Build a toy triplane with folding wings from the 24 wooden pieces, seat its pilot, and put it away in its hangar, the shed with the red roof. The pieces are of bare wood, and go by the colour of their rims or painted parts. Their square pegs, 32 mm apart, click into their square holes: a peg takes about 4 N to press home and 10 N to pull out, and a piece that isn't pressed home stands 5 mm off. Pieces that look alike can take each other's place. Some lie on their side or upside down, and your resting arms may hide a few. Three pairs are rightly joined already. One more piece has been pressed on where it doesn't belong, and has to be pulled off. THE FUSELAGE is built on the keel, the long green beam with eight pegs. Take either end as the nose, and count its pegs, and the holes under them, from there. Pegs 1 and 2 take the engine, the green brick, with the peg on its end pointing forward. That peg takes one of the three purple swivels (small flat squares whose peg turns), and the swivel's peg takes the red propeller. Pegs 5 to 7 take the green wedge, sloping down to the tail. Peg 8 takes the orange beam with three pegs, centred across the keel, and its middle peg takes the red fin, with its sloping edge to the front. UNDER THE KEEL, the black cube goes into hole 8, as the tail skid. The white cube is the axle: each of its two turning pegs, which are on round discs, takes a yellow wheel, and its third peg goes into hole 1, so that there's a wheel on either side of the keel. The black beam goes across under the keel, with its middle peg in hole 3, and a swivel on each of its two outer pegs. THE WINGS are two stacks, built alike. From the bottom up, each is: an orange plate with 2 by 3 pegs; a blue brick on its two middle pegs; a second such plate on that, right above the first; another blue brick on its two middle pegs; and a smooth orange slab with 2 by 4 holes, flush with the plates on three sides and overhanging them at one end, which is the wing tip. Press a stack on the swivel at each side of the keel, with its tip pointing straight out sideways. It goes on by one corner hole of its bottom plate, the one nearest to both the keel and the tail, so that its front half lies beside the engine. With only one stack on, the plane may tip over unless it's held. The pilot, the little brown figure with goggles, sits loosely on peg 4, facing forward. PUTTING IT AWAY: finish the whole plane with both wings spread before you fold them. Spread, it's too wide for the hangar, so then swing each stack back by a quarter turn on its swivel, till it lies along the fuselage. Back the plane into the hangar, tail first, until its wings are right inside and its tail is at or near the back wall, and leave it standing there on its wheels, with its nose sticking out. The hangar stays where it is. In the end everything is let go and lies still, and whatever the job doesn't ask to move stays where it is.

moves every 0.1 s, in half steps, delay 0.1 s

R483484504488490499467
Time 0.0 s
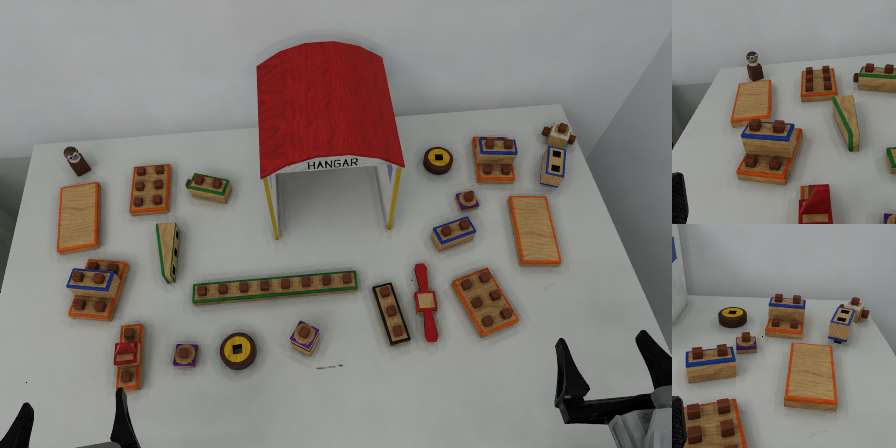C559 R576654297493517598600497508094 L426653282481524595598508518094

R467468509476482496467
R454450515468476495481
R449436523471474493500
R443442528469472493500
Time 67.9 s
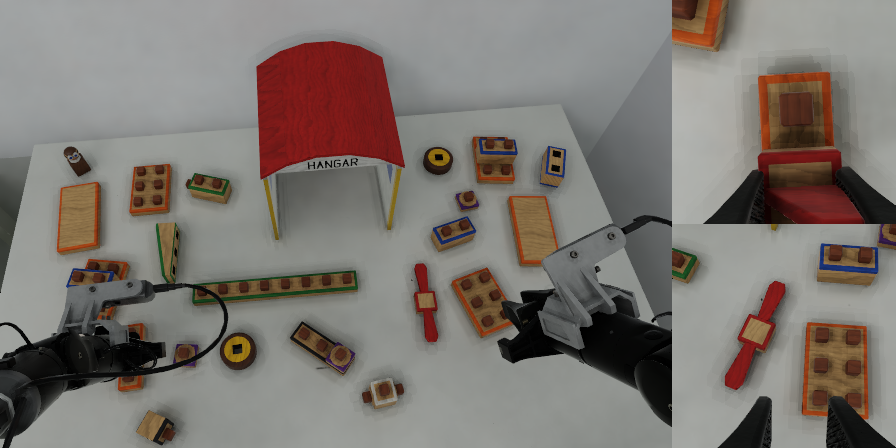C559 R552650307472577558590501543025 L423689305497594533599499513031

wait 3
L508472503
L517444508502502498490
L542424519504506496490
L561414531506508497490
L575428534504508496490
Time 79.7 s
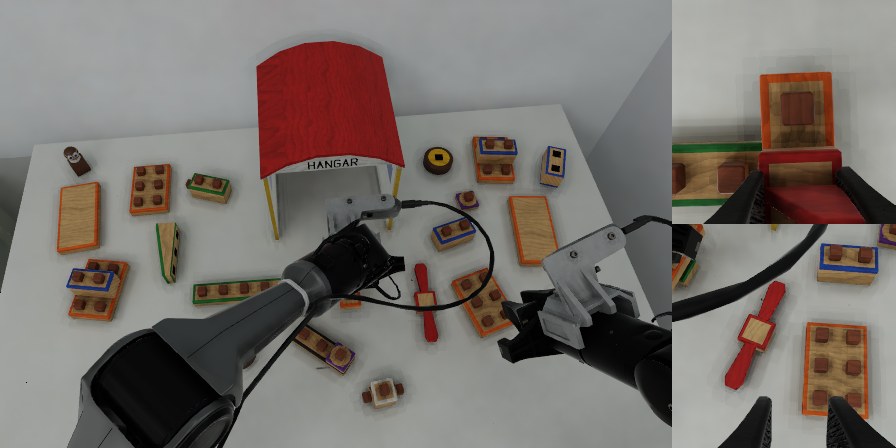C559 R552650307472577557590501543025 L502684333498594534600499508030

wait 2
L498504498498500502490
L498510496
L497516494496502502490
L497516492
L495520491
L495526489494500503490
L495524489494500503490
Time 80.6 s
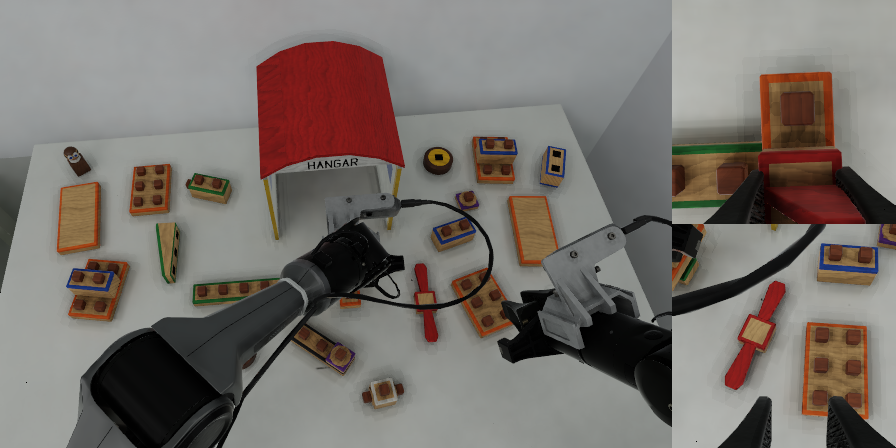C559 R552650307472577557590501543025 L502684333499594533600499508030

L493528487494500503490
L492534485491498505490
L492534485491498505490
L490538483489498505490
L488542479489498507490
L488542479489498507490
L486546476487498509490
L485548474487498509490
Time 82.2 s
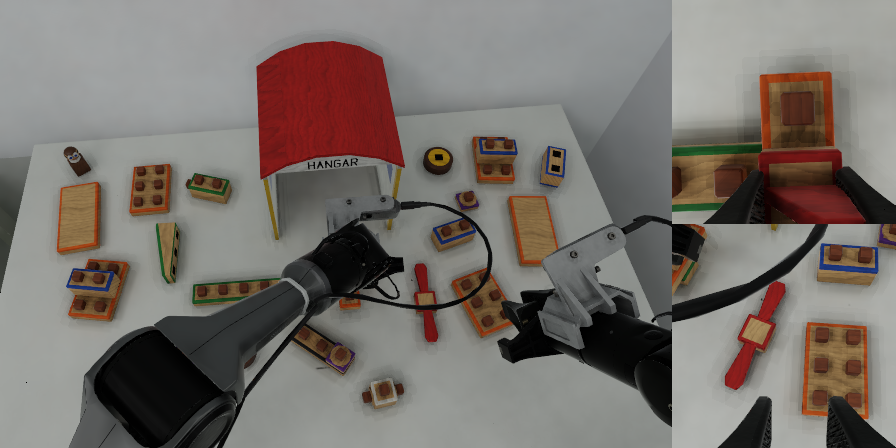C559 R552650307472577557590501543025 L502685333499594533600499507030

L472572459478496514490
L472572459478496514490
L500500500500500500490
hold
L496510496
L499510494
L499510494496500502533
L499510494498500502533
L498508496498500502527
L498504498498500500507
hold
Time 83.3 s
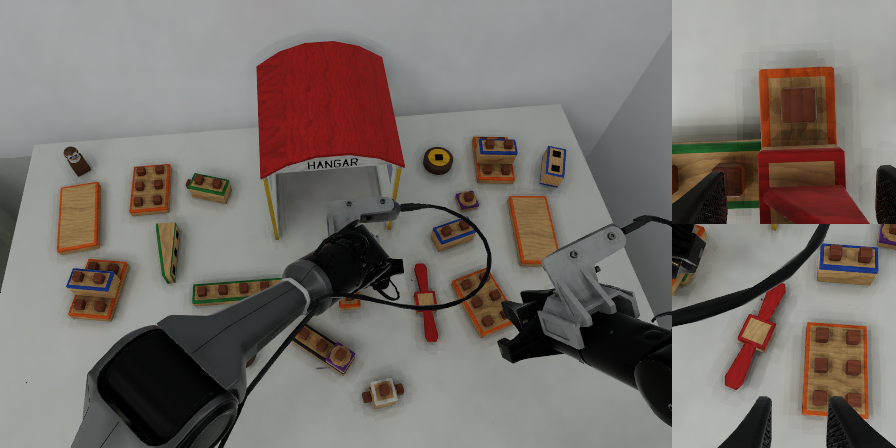C559 R552650307472577557590501543025 L502686333498595532600499508062

hold
hold
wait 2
L495470487
L492440477502500500500
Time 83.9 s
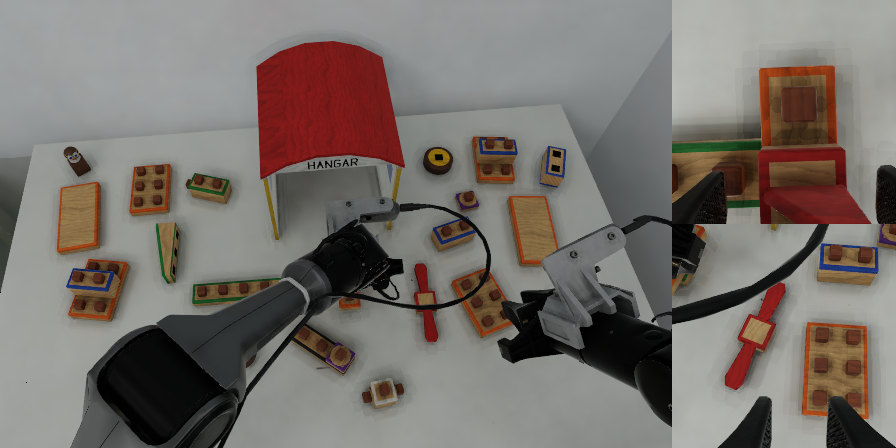C559 R552650307472577557590501543025 L502686333498595531600499508062

L469430469504502500500
L453432467508506499500
L455454473506506499500
L443468484510508497500
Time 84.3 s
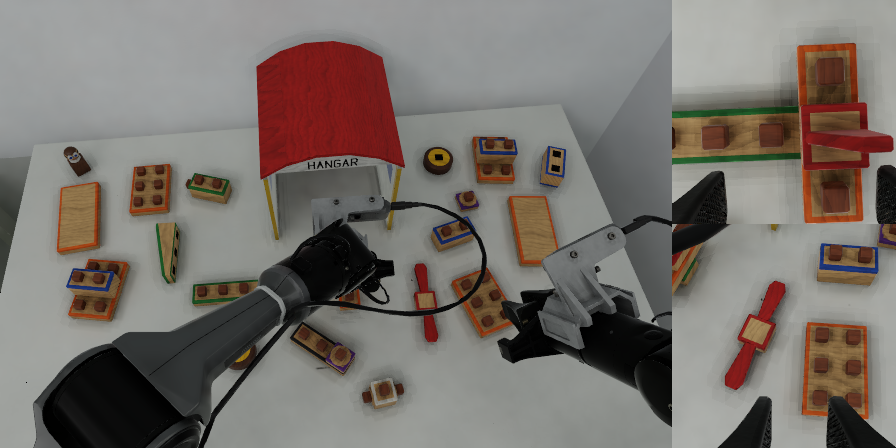C559 R552650307472577557590501543025 L497677328499595532600499507062

L432474493517510496500
L422476494521512496500
L448482501516510498500
L449484509521512496500
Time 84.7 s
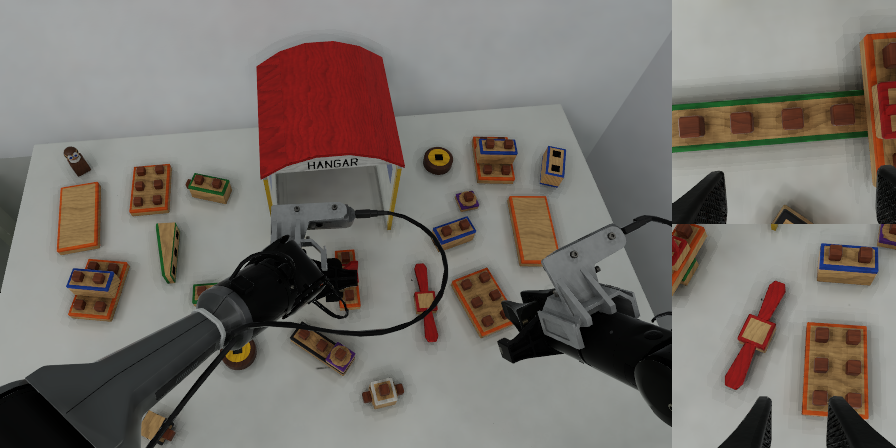C559 R552650307472577557590501543025 L485673325502593538600497503062

L442484514525514495500
L432484515529514493500
L429488527531514493500
L432492539533516493500
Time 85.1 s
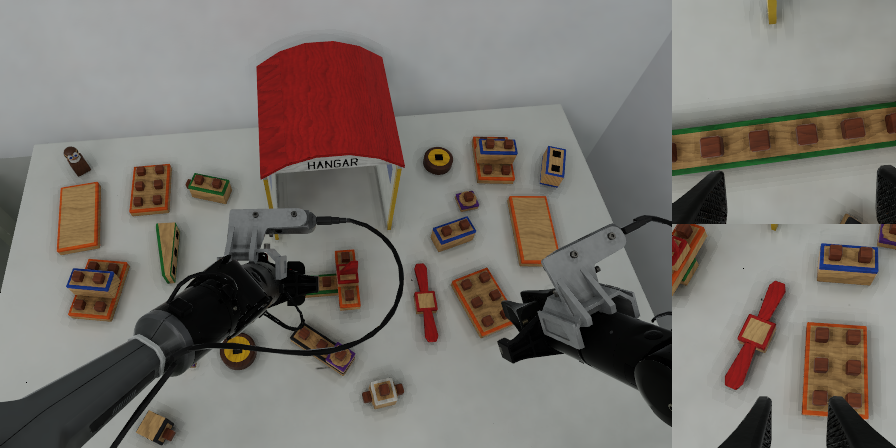C559 R552650307472577557590501543025 L473671325506588548600494498062

L441494542533516495500
L448498553533514495500
L453502561531512495500
L455506568531512495500
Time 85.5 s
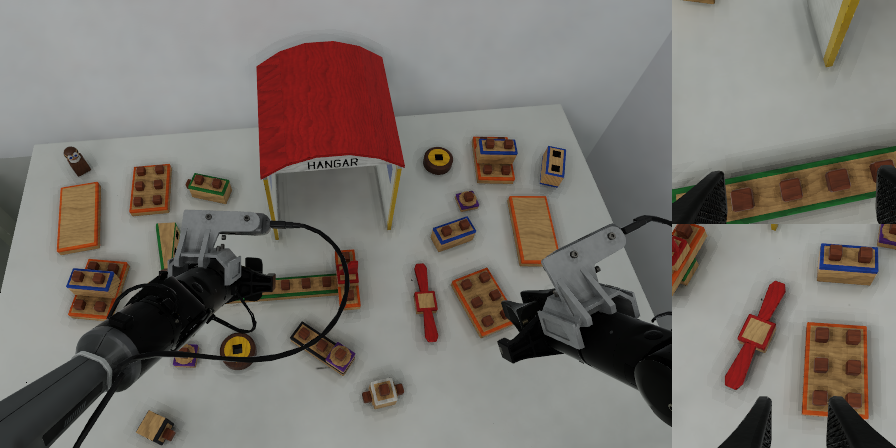C559 R552650307472577557590501543025 L461671331510579560599494491062

L460516574526512497500
L466522577524512497500
L469522583524512497500
L485506567521508494500
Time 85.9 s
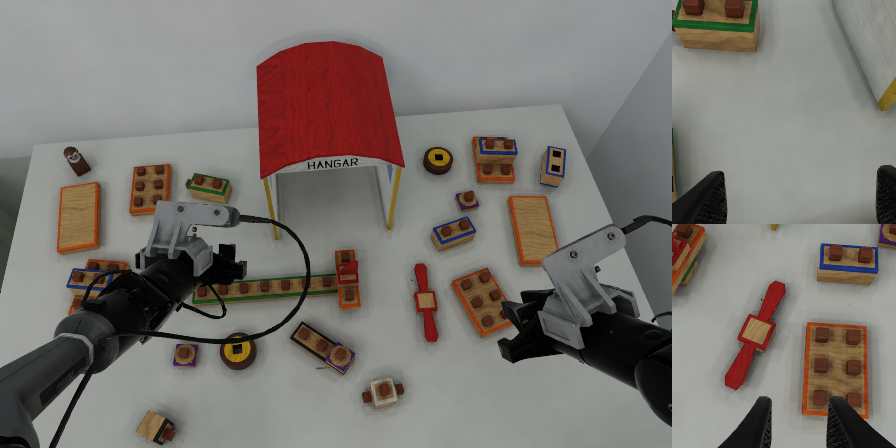C559 R552650307472577557590501543025 L451675340513572568599496486062

L488498573525508495500
L487496583527510495500
L482498593529508493500
L488494575525506493500
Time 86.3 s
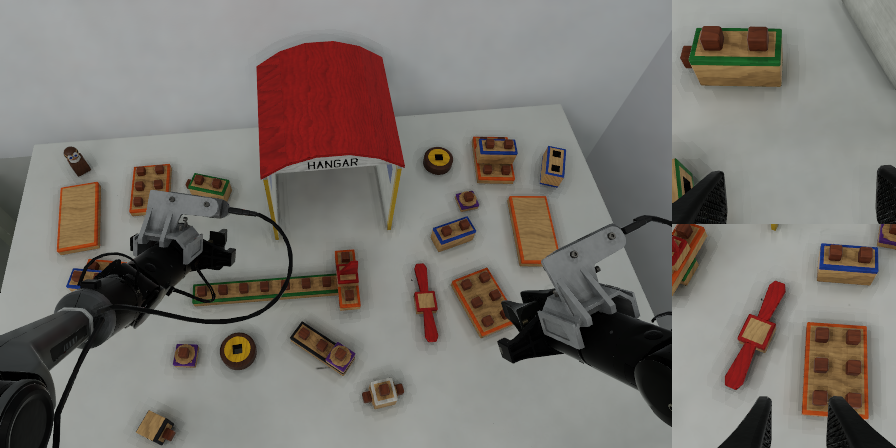C559 R552650307472577557590501543025 L447679350516567573598497481062

L493488568525506493500
L497484564523506494500
L499480562523506492500
L500478556523506492500
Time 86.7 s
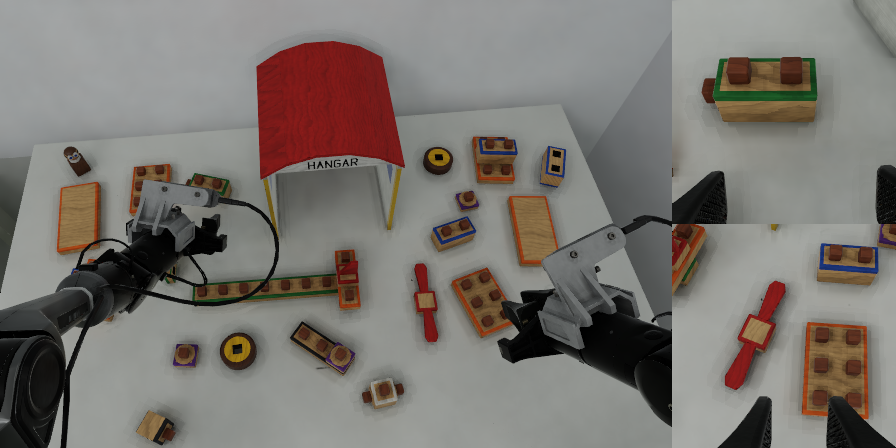C559 R552650307472577557590501543025 L443682358517562576598498479062

L503476549521504492500
L503474545521504492500
L504472541519504494500
L504470541519504494500
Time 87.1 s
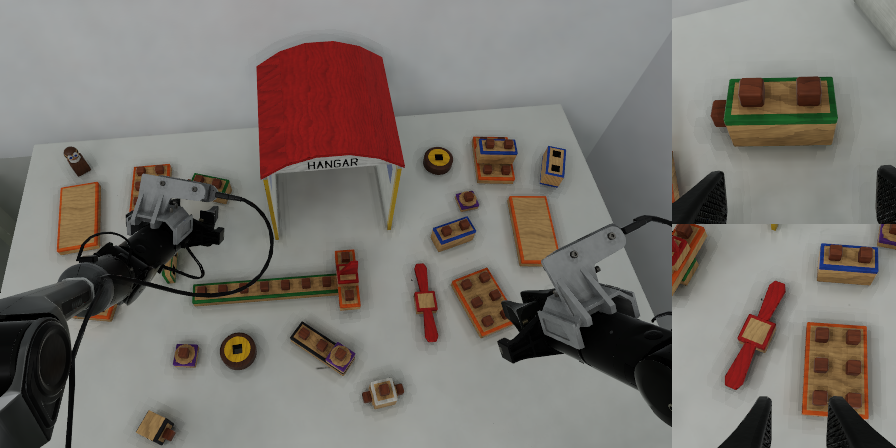C559 R552650307472577557590501543025 L442683363519559578597499477062

L504470539519504492500
L504470539521502492500
L507468533519502492500
L509468529517502492500
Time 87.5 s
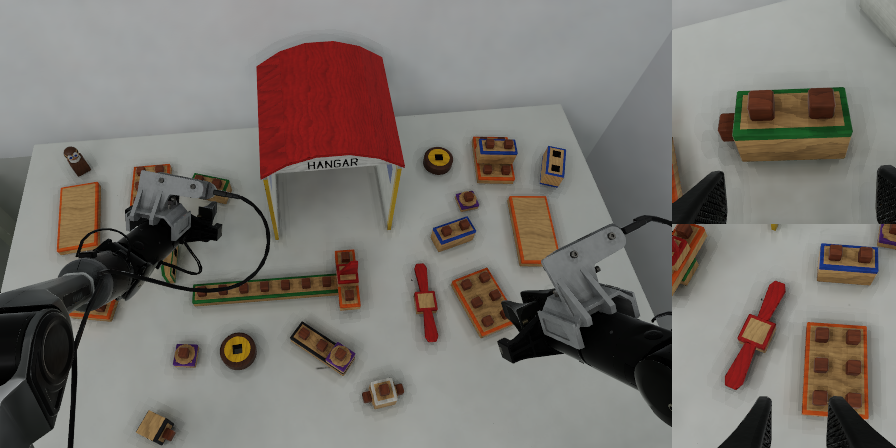C559 R552650307472577557590501543025 L441684365520558579597500476062

L509464525515500492500
L507464525515500492500
L508466523515500492500
L508464523515500492500
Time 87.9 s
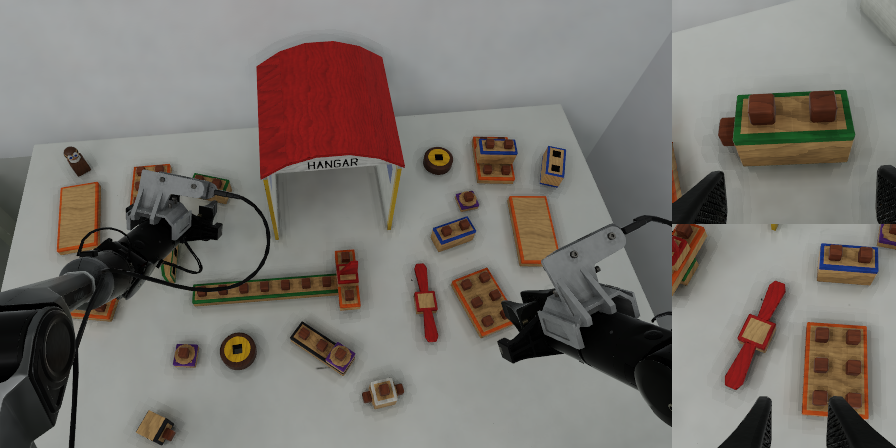C559 R552650307472577557590501543025 L441684366520557580597501475062

L508470519513500491500
L505480513509500495500
L501490506504498496500
hold
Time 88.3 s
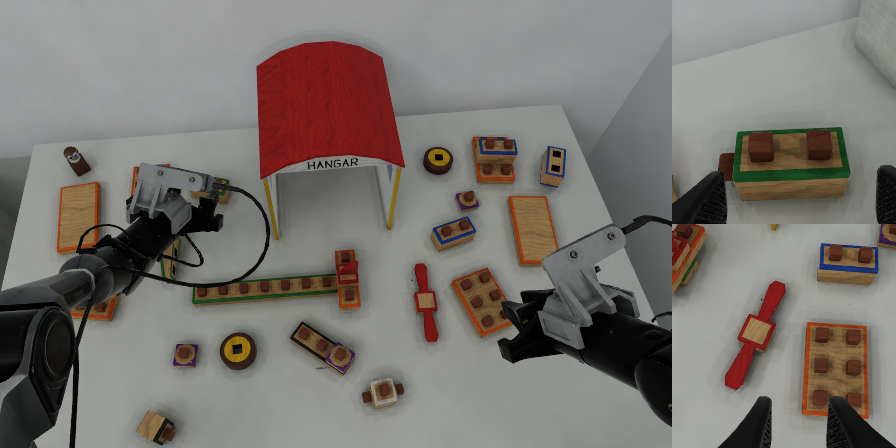C559 R552650307472577557590501543025 L442680369522552583597499475062

hold
hold
hold
L506508517500502500500
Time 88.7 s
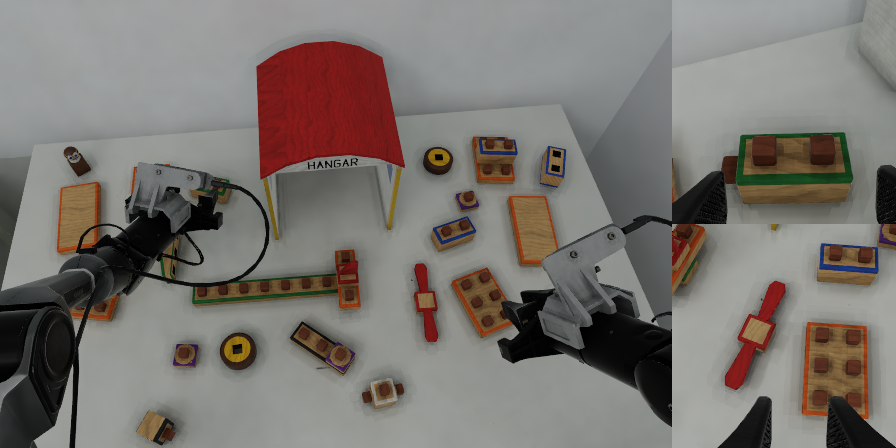C559 R552650307472577557590501543025 L442680369521551583597498476062

L511514531502504500500
L512514535
L515514530
L516510524
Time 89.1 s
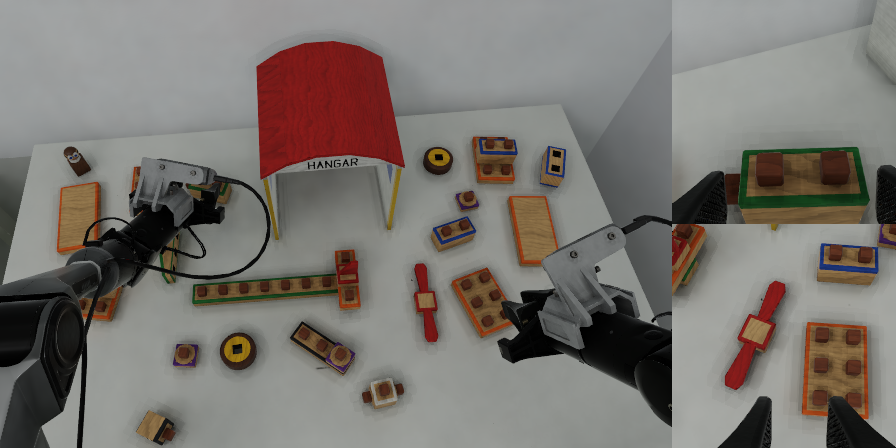C559 R552650307472577557590501543025 L442682374522550584597499476062

L514510522
L512508517
L510508515
L507504509
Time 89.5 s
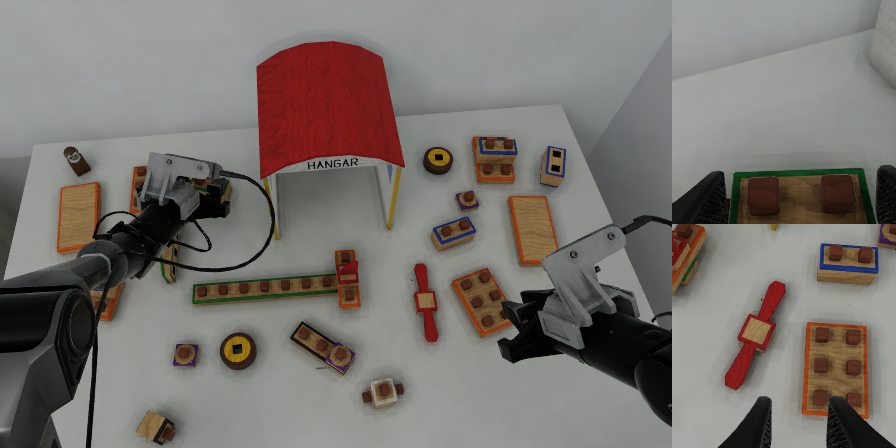C559 R552650307472577557590501543025 L444684377522550584597498475062

L509504509
L509504511
L509504511
L507500507
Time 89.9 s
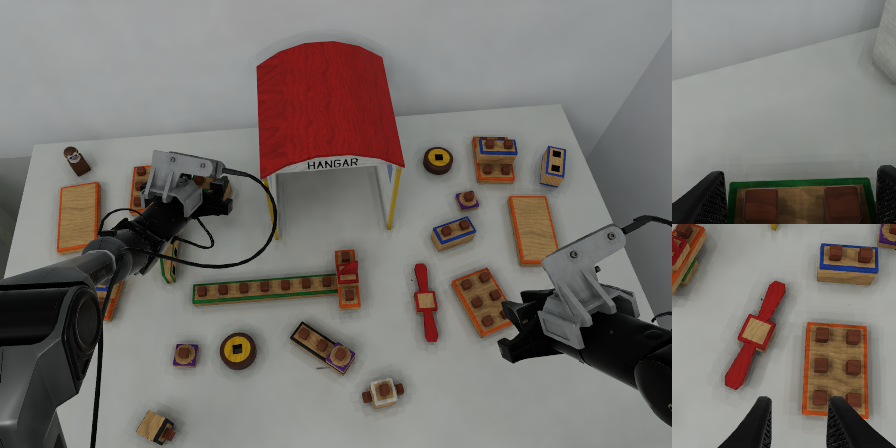C559 R552650307472577557590501543025 L444686379522550584597498475062

L506498503
L506496499
L506494499
L506496499
L506496499
L504494498
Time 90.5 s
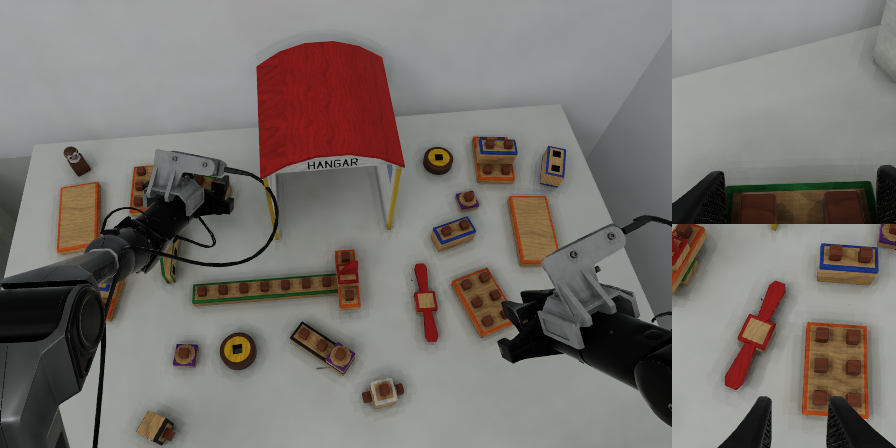C559 R552650307472577557590501543025 L445686380522550583597498475062

L504494498
L504496498
L502496500
L500496500
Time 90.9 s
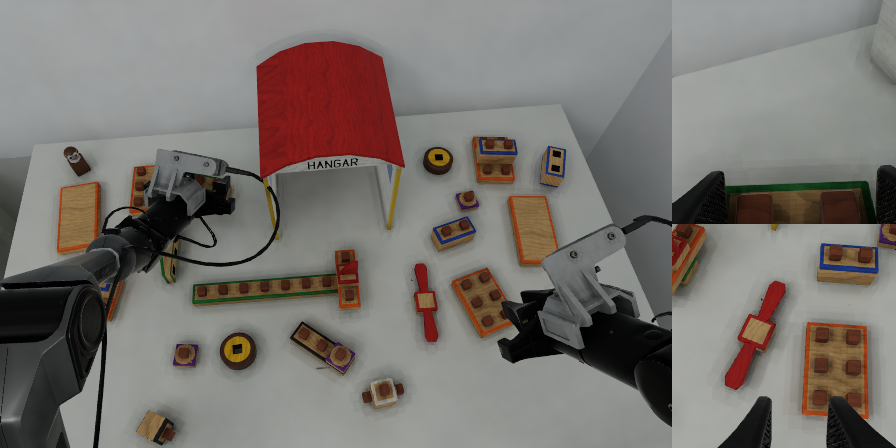C559 R552650307472577557590501543025 L445686380523551583597498475062

L498496500
L498496500
L498496500
hold
hold
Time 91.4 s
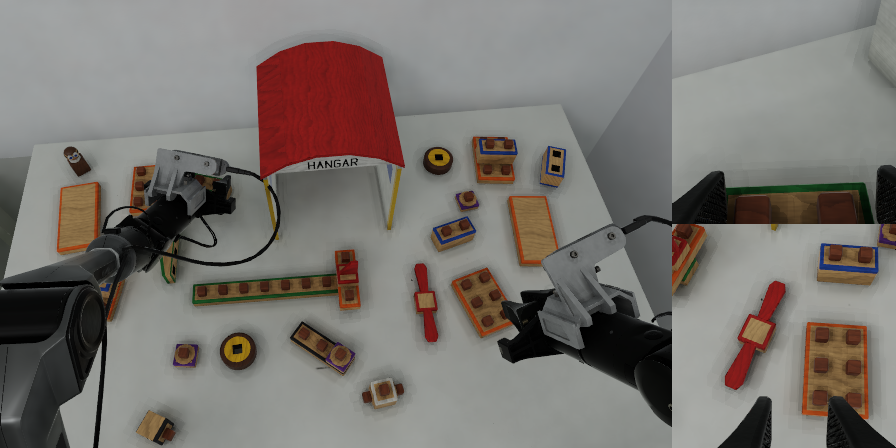C559 R552650307472577557590501543025 L445686380523551583597499475062

hold
hold
L498502500500500500460
L500500500500500500460
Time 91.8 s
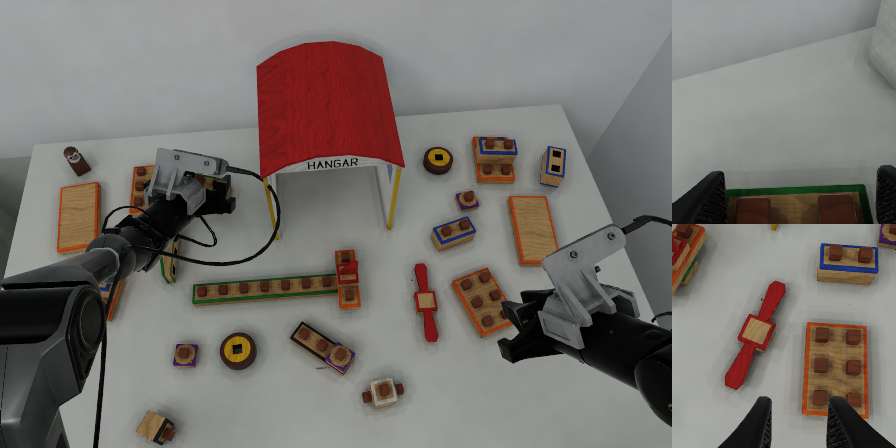C559 R552650307472577557590501543025 L445686380523551583597499475055

L498502500500500500460
L498502500500500500460
L498502500500500500460
L500502500500500500460
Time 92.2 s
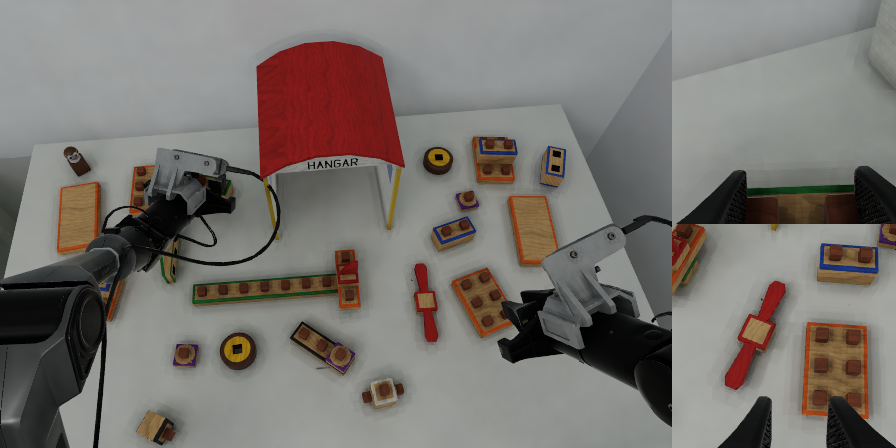C559 R552650307472577557590501543025 L445686380523551583597499475045

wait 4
L496486477
L495470453502500498490
L502450444507496493490
L509432451513492487490
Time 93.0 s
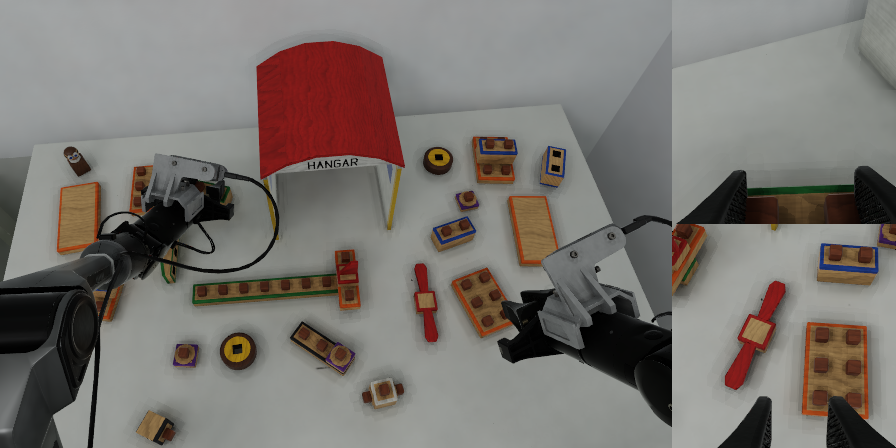C559 R552650307472577557590501543025 L445684375523552583597498474045

L518422462518484482490
L530422467520480478490
L528430465519476476490
L520438462519472476490
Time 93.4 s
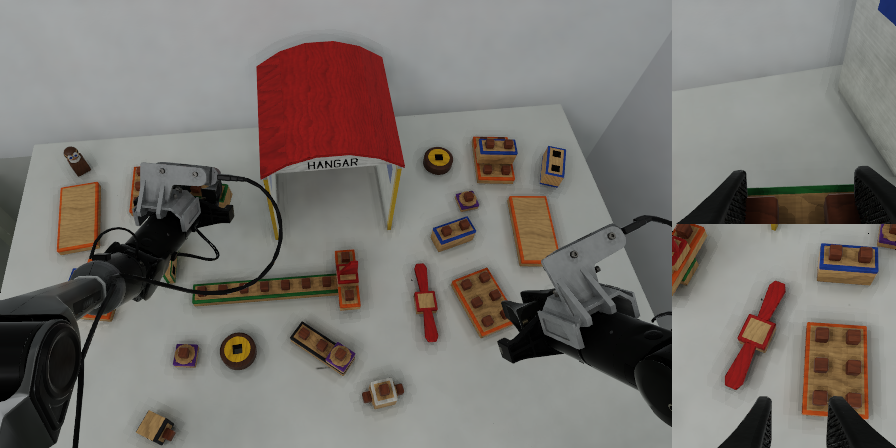C559 R552650307472577557590501543025 L448672367519543588598490483045

L505452456514468479490
L495464451512466483490
L480480442507464489490
L472492437505462492490
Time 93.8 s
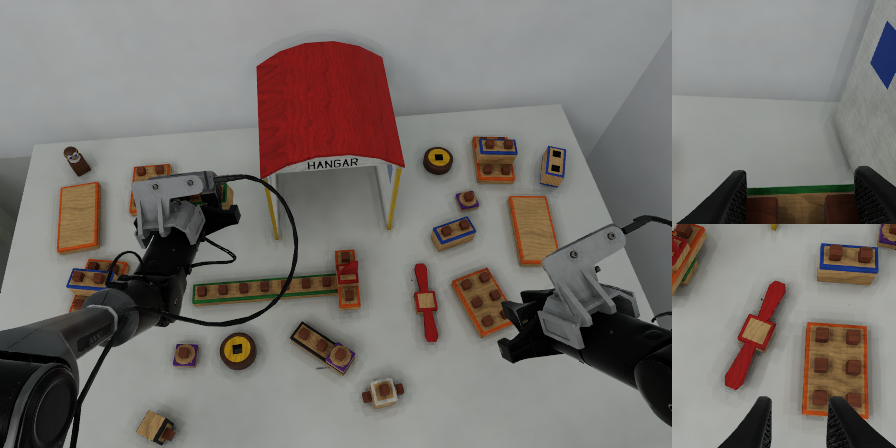C559 R552650307472577557590501543025 L448664359507536593598479501045

L465508432500462498490
L461520430496464502490
L468520444496474504490
L469526447491478507490
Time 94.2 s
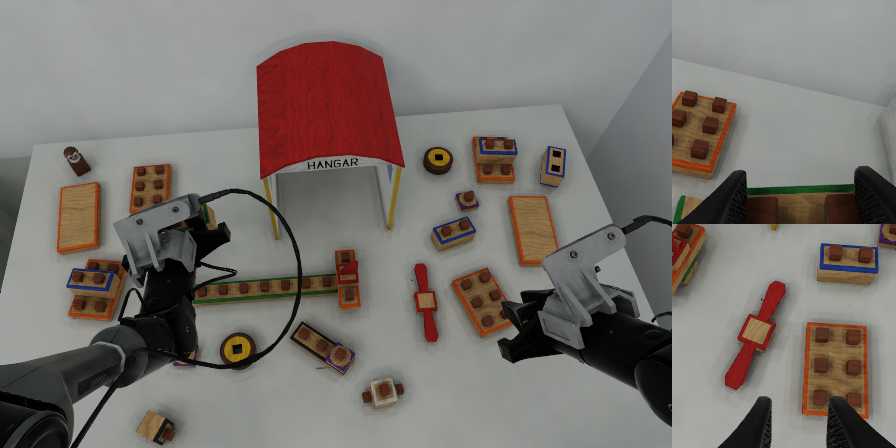C559 R552650307472577557590501543025 L442664348487536592594476523045

L468532442489478509490
L470536443487480511490
L466542438485480512490
L466544436482480514490
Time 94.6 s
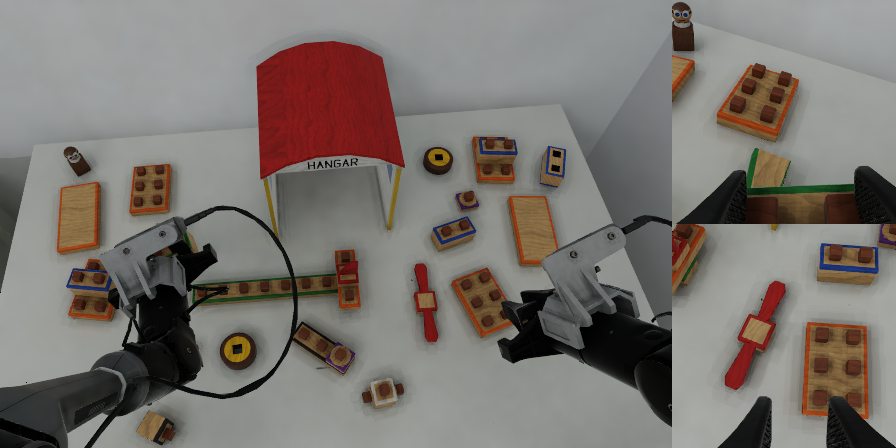C559 R552650307472577557590501543025 L436667338473541587590479538045

L468546436482482514490
L466550436480484516490
L468550438478486516490
L472548443478488516490
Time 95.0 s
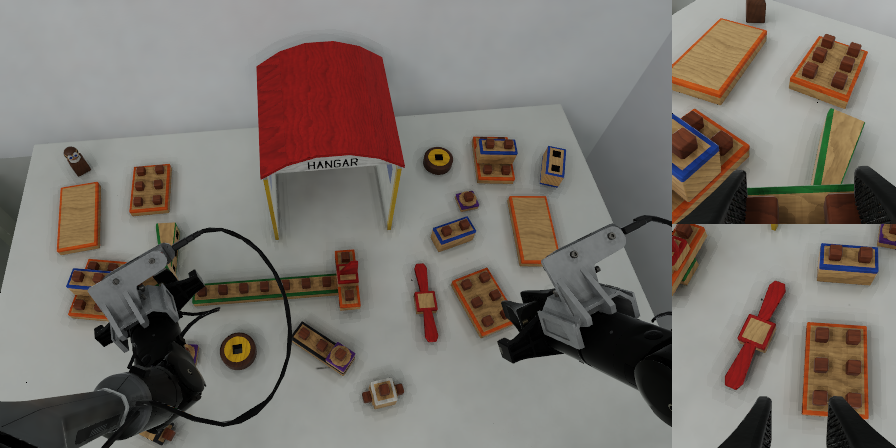C559 R552650307472577557590501543025 L430672327460546579585486551045

L484536462484494514490
L489538473487498513490
L492542477489500513490
L492548477487502513490
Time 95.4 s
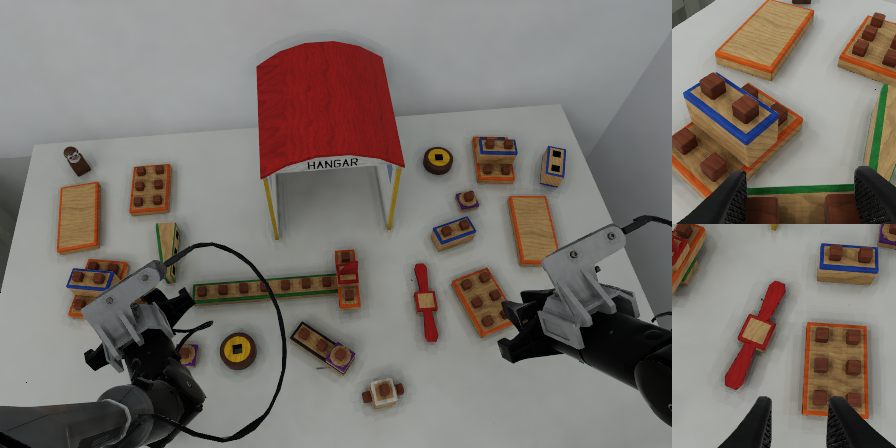C559 R552650307472577557590501543025 L426675321453548574581491558045

L494550479487502511490
L496546481487502509490
L499542488489504509490
L501542492489506509490
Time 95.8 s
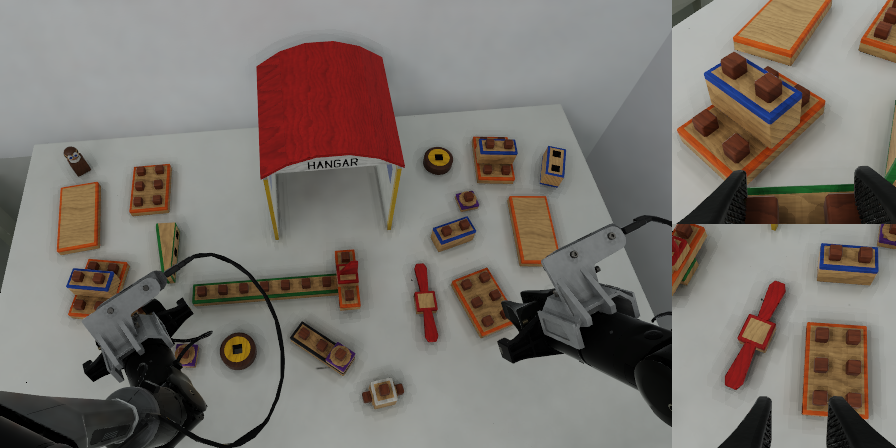C559 R552650307472577557590501543025 L424678318450549571580494560045

L503540494491506507490
L505538494491506507490
L505536494491506507490
L503536494491506507490
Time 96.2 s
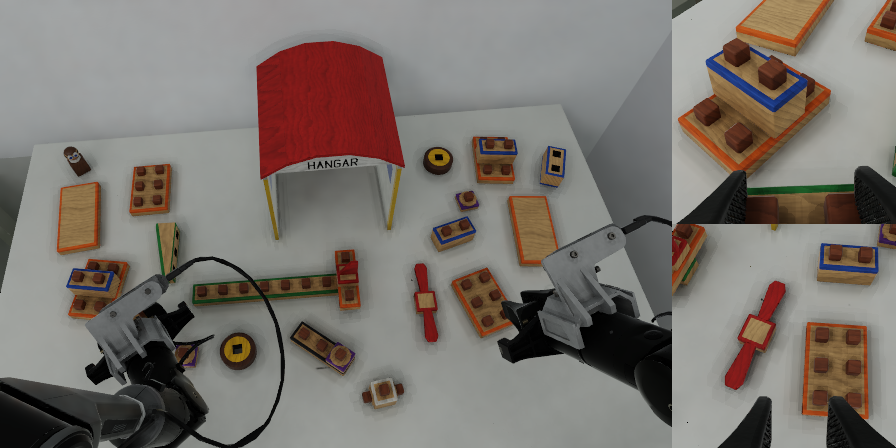C559 R552650307472577557590501543025 L424681318450550571580495560045

L504534496491508507490
L504530496493508507490
L503528494491506507490
L501526494491506507490
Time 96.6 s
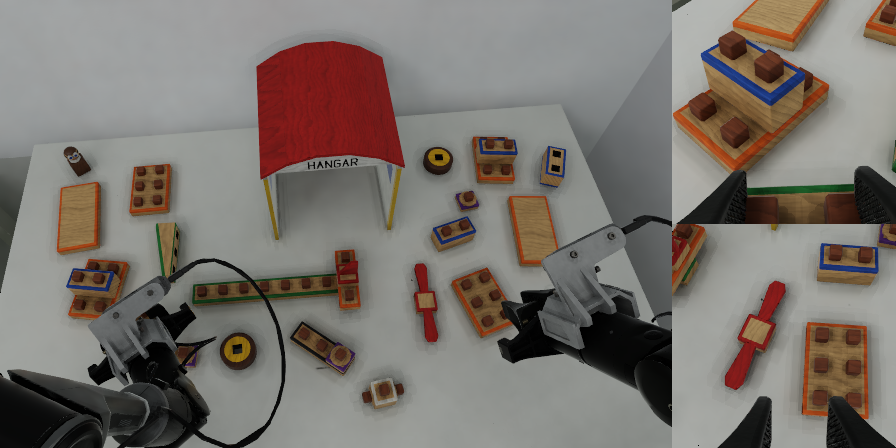C559 R552650307472577557590501543025 L424682318450550571580495560045

L503526494491506509490
L501526492491506509490
L501520494493504505490
L502512496
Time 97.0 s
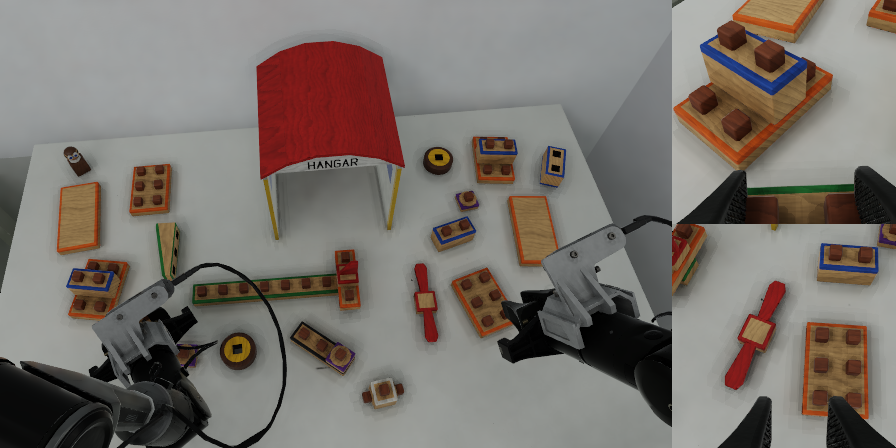C559 R552650307472577557590501543025 L424684317450550570581498559045

L502504500
hold
hold
hold
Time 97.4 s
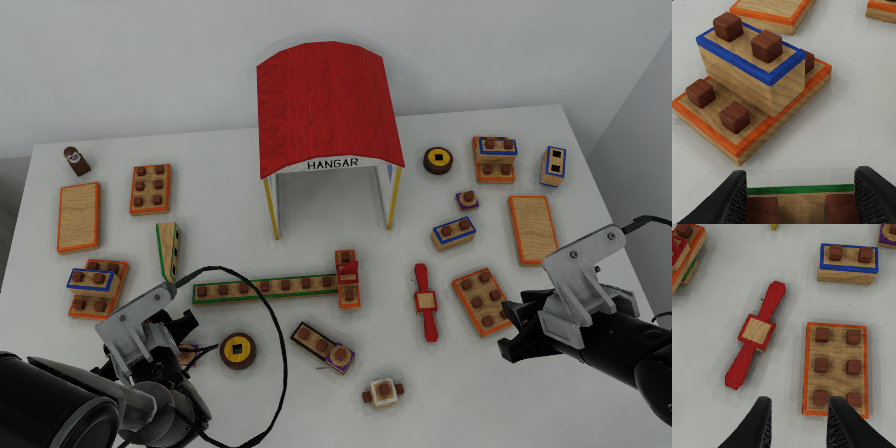C559 R552650307472577557590501543025 L425685317450551570581499558045

L500500500500500500514
L500500500500500500514
L500500500500500500512
hold
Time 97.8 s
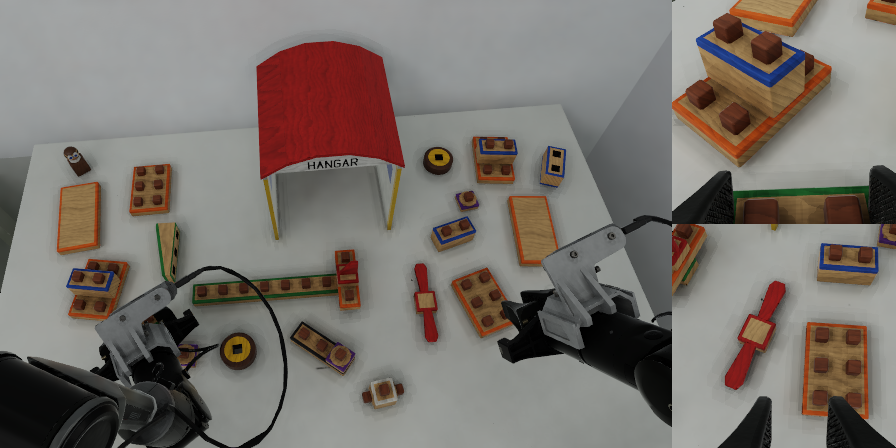C559 R552650307472577557590501543025 L425685317450550571581499558057

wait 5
L516488482
L530474465498502498500
L543466476499508492500
L547466495497512486500
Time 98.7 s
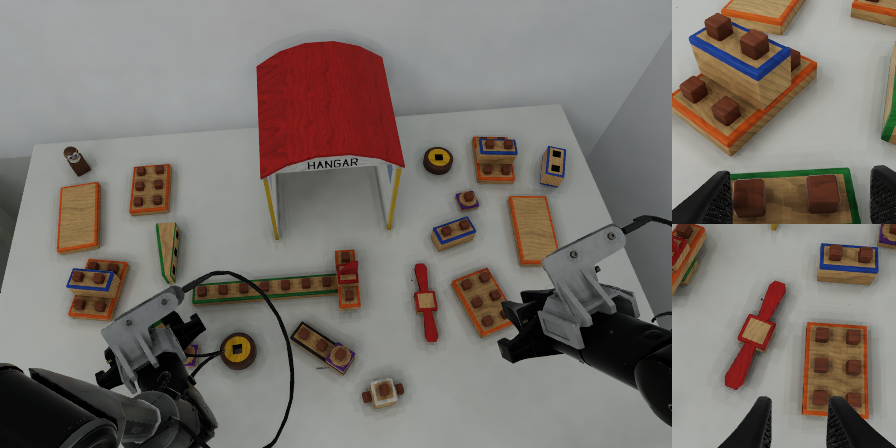C559 R552650307472577557590501543025 L428683315452550572583499556057

L556472524494522483500
L562472545492528483500
L553476548493526487500
L552472556495532491500
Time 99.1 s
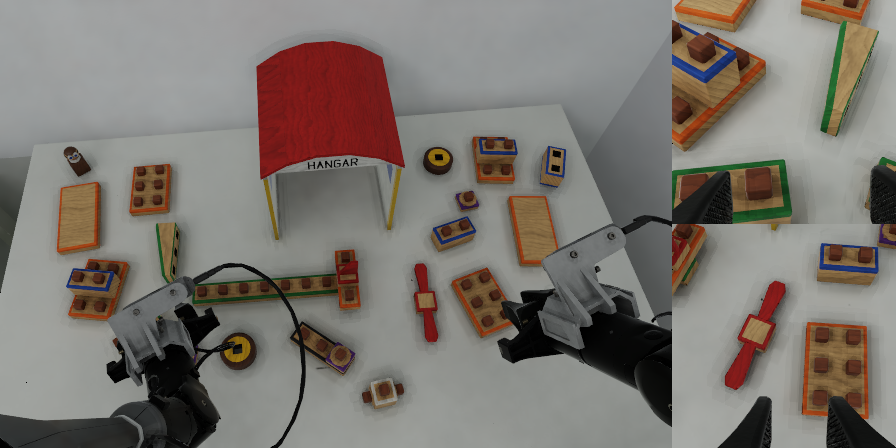C559 R552650307472577557590501543025 L436678317464556574587493548057

L554468562493540493500
L545472551495534493500
L545470551494538499500
L545466553494542501500
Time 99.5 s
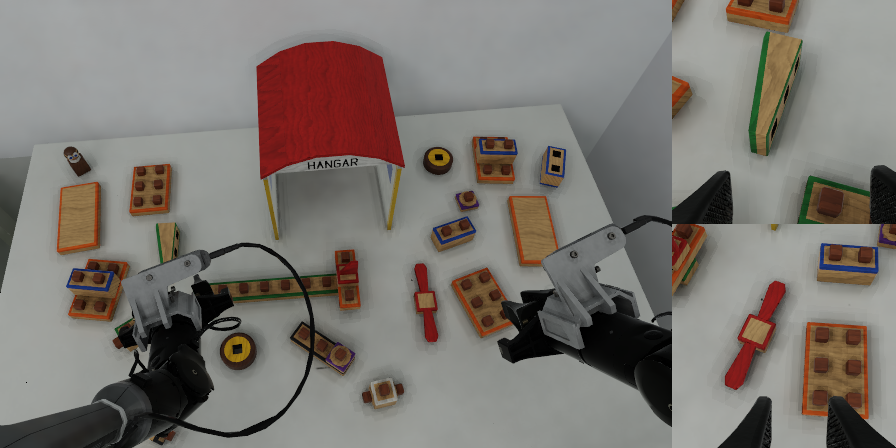C559 R552650307472577557590501543025 L443676325478561576594491534057

L543464555491548505500
L539462550491552509500
L532468542491552513500
L525470535488550515500
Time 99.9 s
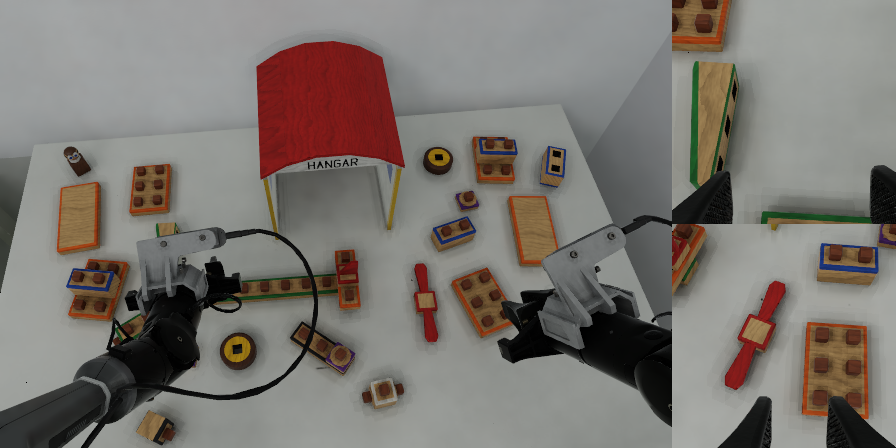C559 R552650307472577557590501543025 L448673333494565576599495512057

L515476526486548517500
L508482521486548519500
L501490512484546518500
L495496506482546518500
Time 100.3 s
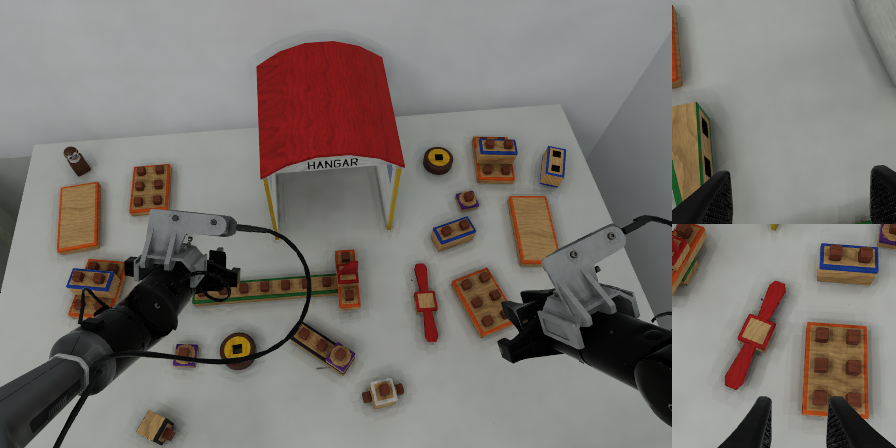C559 R552650307472577557590501543025 L449671337506571571599505486057

L488502497478544518500
L483506490478544518500
L478508482476542518500
L472510475474540517500
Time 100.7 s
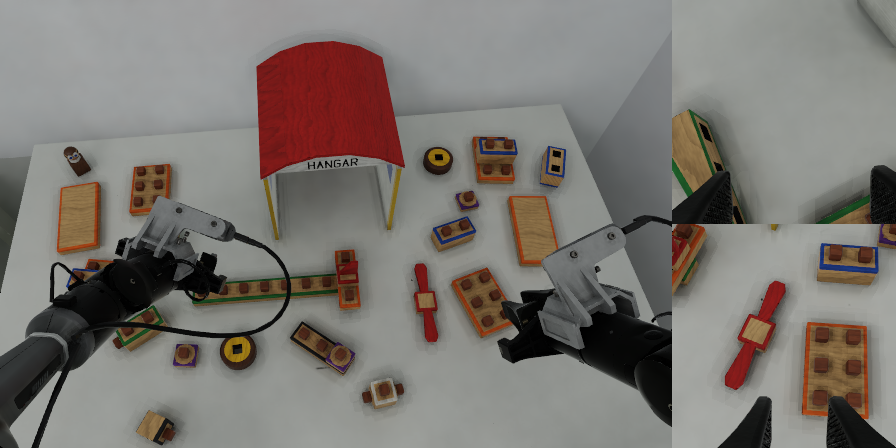C559 R552650307472577557590501543025 L446673336513579560592514463057

L467512468470538515500
L464514462468536515500
L461516454467536513500
L459516447465536510500
